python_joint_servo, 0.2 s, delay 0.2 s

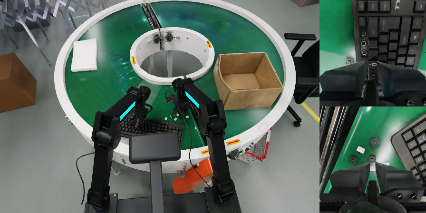R joints 16 132 108 -65 1 -26, 431 -141 41, 0 0 -100, -66 76 0, 10. L joints -23 129 102 -62 0 -98, 404 79 44, 4 1 -100, -96 26 -4, 15. Camera -143 -8 961, 57 -1 -82, -6 -100 -3
right.servo_j([0.284, 2.305, 1.883, -1.132, 0.015, -0.455])
right.gripper.move(0.010)
left.servo_j([-0.406, 2.246, 1.787, -1.078, -0.007, -1.713])
left.gripper.move(0.015)

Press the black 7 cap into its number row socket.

right.servo_j([0.285, 2.325, 1.862, -1.093, 0.016, -0.456])
right.gripper.move(0.009)
left.servo_j([-0.404, 2.252, 1.760, -1.047, -0.008, -1.720])
left.gripper.move(0.000)
